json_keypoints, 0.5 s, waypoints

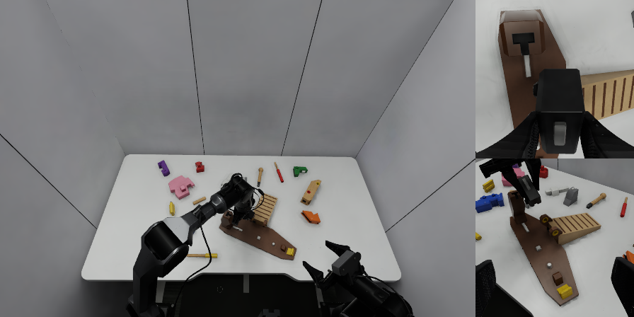R 142 -199 228, 73 54 -42, 61 -80 2, 91. L 324 13 145, 17 -12 -98, 87 -44 21, 30. Camera -101 59 970, 63 -2 -77, 0 -100 2
{"right": {"points": [54.5, -264.5, 278.1, 108.3, -155.2, 226.7, 175.4, -243.4, 229.0]}, "left": {"points": [303.6, 27.6, 262.7, 345.8, 2.2, 150.4, 302.1, 24.2, 140.2]}}

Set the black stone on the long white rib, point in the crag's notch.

{"right": {"points": [51.7, -265.7, 272.4, 103.5, -155.6, 220.2, 171.0, -244.5, 219.3]}, "left": {"points": [304.4, 13.0, 208.5, 315.2, 6.2, 88.8, 297.0, 14.5, 88.4]}}
